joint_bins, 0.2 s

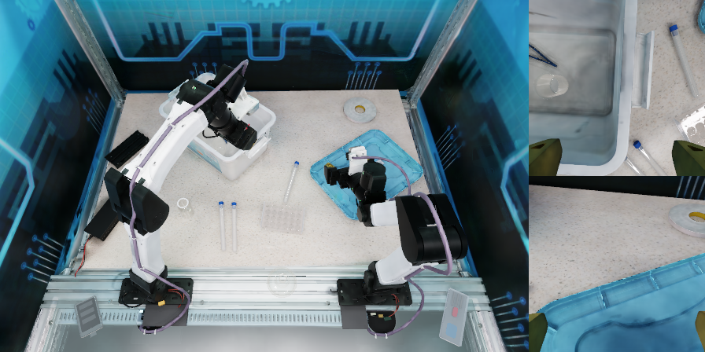R joints 4 90 21 46 -7 -5, 382 -253 86, 90 20 -38, 23 -97 3, 93. L joints -31 110 119 -76 3 6, 370 77 244, 31 -22 -92, -60 -80 0, 68. Camera -169 0 953, 50 0 -87, 0 -100 0

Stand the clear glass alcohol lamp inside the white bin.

128 128 128 128 128 128 255 115 112 102 133 121 118 191
